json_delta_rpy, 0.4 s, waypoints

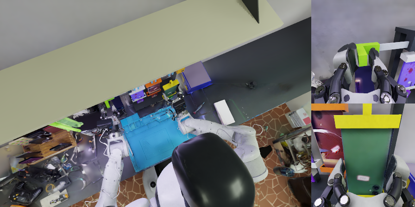R 497 -146 185, 95 5 30, 5 -100 1, 88. L 518 208 324, 95 -19 26, -20 -98 -1, 23. Camera 190 89 1228, 24 -11 -96, -41 -91 0

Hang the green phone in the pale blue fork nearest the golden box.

{"right": {"position": {"x": 43.7, "y": -7.7, "z": -5.4}, "rotation": {"roll": 0.8, "pitch": -0.9, "yaw": -3.1}, "grip": 0.55}, "left": {"position": {"x": 0.0, "y": 0.3, "z": 0.0}, "grip": 0.17}}
